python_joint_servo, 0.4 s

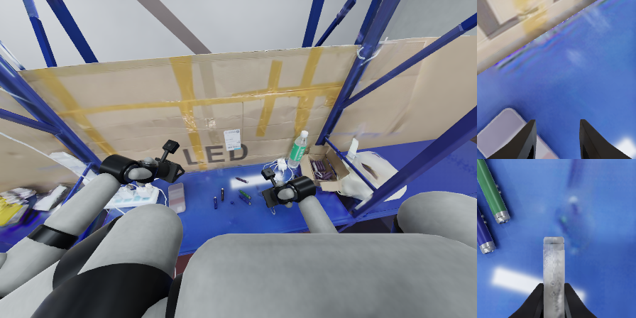R joints 22 17 -22 -138 0 83 -5, 401 -58 62, 38 26 -89, 41 -91 -9, 12. L joints 29 69 34 -137 58 53 -14, 460 307 175, 58 -28 -77, -42 -91 1, 27. Torso joints 696. Base. Camera 66 62 652, 70 1 -72, 0 -100 -1
right.servo_j([0.384, 0.300, -0.391, -2.408, -0.007, 1.456, -0.089])
right.gripper.move(0.012)
left.servo_j([0.503, 1.197, 0.590, -2.385, 1.011, 0.932, -0.245])
left.gripper.move(0.027)
torso.move(0.696)
base.move(0.000, 0.000, 0.000)

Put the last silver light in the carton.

right.servo_j([0.383, 0.335, -0.268, -2.475, -0.007, 1.457, -0.106])
right.gripper.move(0.000)
left.gripper.move(0.026)
